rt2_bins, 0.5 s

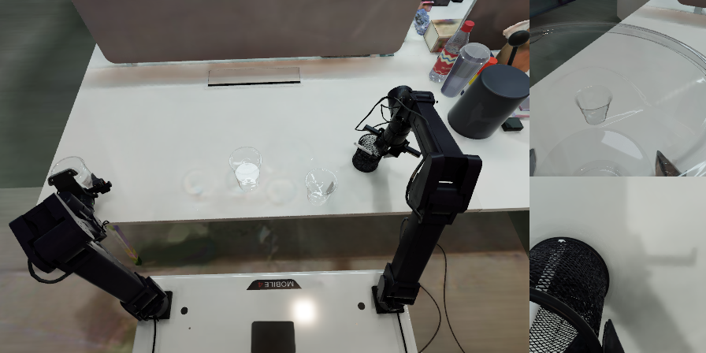R 404 -357 83, 7 -5 -100, -63 -78 0, 6. L 348 571 74, 85 44 -29, 46 -89 0, 75. Camera -101 2 866, 49 1 -87, -2 -100 -2

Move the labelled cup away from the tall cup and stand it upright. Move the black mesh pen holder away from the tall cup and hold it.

0 128 128 128 128 128 128 255 128 130 117 128 128 129 105
